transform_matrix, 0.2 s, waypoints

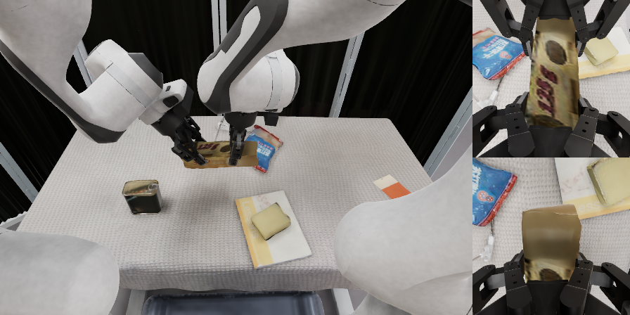R 422 0 157, -1 17 -99, -100 -2 0, 54. L 422 80 161, -1 -56 -83, -100 1 1, 55. Camera -141 -16 669, 73 1 -69, 0 -100 -2
right matrix: 0.023 -1.000 -0.005 0.422 -0.985 -0.024 0.172 0.000 -0.172 0.001 -0.985 0.157; gripper: 0.054
left matrix: -0.003 -1.000 -0.008 0.422 -0.827 0.007 -0.562 0.080 0.562 0.005 -0.827 0.161; gripper: 0.055

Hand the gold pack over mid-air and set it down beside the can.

right matrix: 0.024 -1.000 -0.006 0.422 -0.984 -0.024 0.179 0.001 -0.179 0.001 -0.984 0.158; gripper: 0.085
left matrix: -0.003 -1.000 -0.008 0.422 -0.828 0.007 -0.561 0.080 0.561 0.005 -0.828 0.161; gripper: 0.029
